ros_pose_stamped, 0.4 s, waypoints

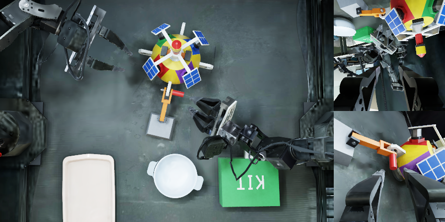R 78 -56 84, 52 80 -31, 68 -17 71, 27. L 165 109 229, -37 -85 -38, 88 -45 13, 32. Camera -2 2 907, 8 1 -100, 0 -100 -1
right_pose: {position: {x: 0.0784, y: -0.0564, z: 0.0836}, orientation: {x: -0.491, y: -0.643, z: -0.587, w: 0.042}}
right_gripper: {position: 0.0275}
left_pose: {position: {x: 0.1646, y: 0.1086, z: 0.2293}, orientation: {x: 0.727, y: 0.403, z: -0.444, w: 0.336}}
left_gripper: {position: 0.0319}

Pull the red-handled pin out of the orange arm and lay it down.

right_pose: {position: {x: 0.0773, y: -0.0602, z: 0.0804}, orientation: {x: -0.489, y: -0.647, z: -0.584, w: 0.039}}
right_gripper: {position: 0.0270}
left_pose: {position: {x: 0.2335, y: 0.1079, z: 0.0745}, orientation: {x: 0.640, y: 0.498, z: -0.465, w: 0.355}}
left_gripper: {position: 0.0331}
